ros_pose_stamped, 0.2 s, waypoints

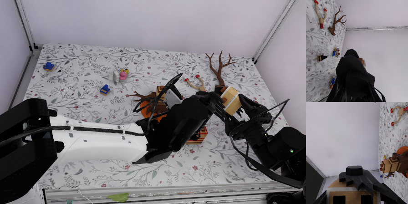R 245 -155 232, 97 23 -2, -6 18 -98, 74. L 230 -52 263, 69 -70 -15, 9 -12 99, 29. Camera -122 206 699, 62 -18 -77, -10 -98 15
right_pose: {position: {x: 0.2447, y: -0.1551, z: 0.2319}, orientation: {x: -0.517, y: 0.492, z: -0.381, w: 0.588}}
right_gripper: {position: 0.0744}
left_pose: {position: {x: 0.2299, y: -0.0522, z: 0.2631}, orientation: {x: 0.704, y: 0.280, z: 0.254, w: 0.601}}
left_gripper: {position: 0.0293}

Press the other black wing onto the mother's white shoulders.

right_pose: {position: {x: 0.2448, y: -0.1548, z: 0.2314}, orientation: {x: -0.517, y: 0.492, z: -0.381, w: 0.588}}
right_gripper: {position: 0.0614}
left_pose: {position: {x: 0.2283, y: -0.0671, z: 0.2547}, orientation: {x: 0.709, y: 0.281, z: 0.256, w: 0.594}}
left_gripper: {position: 0.0175}
